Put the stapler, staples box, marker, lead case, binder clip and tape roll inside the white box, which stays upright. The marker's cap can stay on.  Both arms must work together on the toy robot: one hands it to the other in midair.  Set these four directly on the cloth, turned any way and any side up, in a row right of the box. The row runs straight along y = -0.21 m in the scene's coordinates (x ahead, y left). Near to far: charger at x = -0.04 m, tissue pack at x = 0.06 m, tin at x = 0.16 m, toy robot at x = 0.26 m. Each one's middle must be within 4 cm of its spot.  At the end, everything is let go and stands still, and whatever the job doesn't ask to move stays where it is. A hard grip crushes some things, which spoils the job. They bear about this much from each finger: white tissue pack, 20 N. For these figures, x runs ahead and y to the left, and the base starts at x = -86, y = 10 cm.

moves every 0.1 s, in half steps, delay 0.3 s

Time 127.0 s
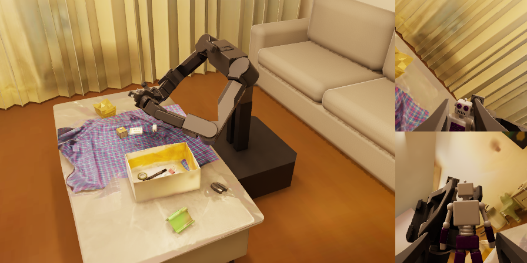C534 R429733678462455419426567497058e455754794 L421725680447494585556422529023e516740609

R500504500
R500504500
R500504500500500500492
R500504500500500500492
R500502500500500500485
R502500501500500500485
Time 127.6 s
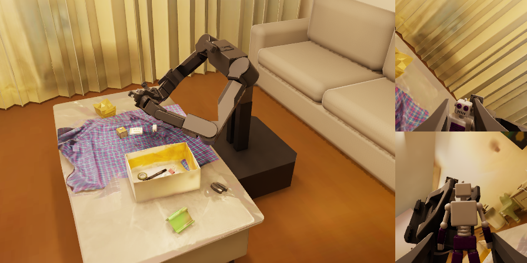C534 R429733678462455419426568497051e454754794 L421725680447494585556422529023e516740609

R502500501500500500485
R503500499500498500492
R500500500500500500492
R500502500500500500492
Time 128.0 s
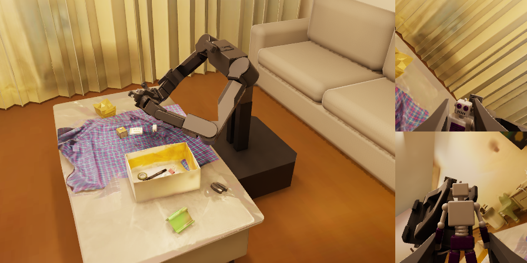C534 R429733678462455419426568497046e454754794 L421725680447494585556422529023e516740609

hold
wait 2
L499502497500500500520
L501502498500500500520
L500502500500500500513
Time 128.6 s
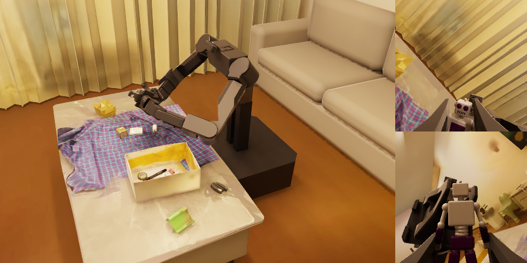C534 R429733678462455419426568497046e454754794 L421725680447494585556422529023e516740609

hold
hold
hold
hold
